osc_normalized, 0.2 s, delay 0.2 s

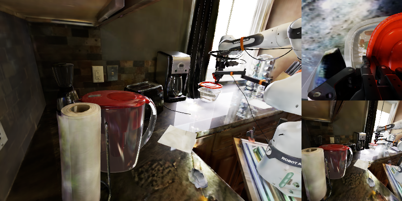R 643 240 151, 2 -1 -100, -81 59 -2, 10. Camera -614 356 425, 88 30 -37, 35 -94 5

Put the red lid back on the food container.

[0.003, 0.000, 0.000, 0.000, 0.000, 0.000, 1.00]
